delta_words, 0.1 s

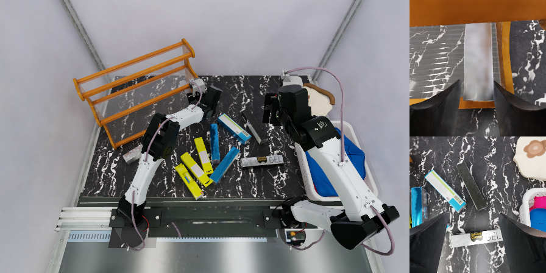R 234 638 469, 1 54 84, 100 1 -2, 68. L -71 887 722, -44 40 80, 88 3 47, 42. Camera 941, -2 86 51, 100 2 0

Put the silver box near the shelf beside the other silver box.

R right 0 tipaway 0 close 1 L right 5 up 44 near 31 tipaway 1 cw 3 open 1
